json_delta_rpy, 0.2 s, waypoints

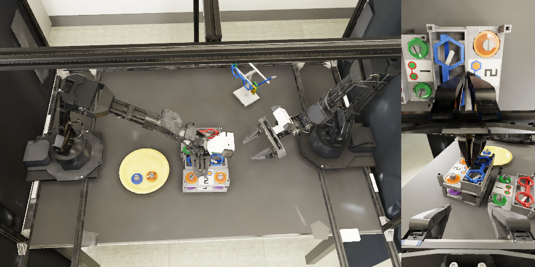R -47 -164 103, -30 90 -32, 95 32 0, 62. L -97 -10 82, -2 -25 -97, -100 3 1, 3. Camera -628 38 1175, 52 -3 -86, -5 -100 0

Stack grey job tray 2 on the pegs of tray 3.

{"right": {"position": {"x": 0.1, "y": 0.1, "z": 0.1}, "rotation": {"roll": 0.0, "pitch": 0.0, "yaw": -0.1}, "grip": 1.00}, "left": {"position": {"x": -0.4, "y": 1.3, "z": -1.8}, "rotation": {"roll": 0.3, "pitch": -0.1, "yaw": 0.0}, "grip": 0.00}}
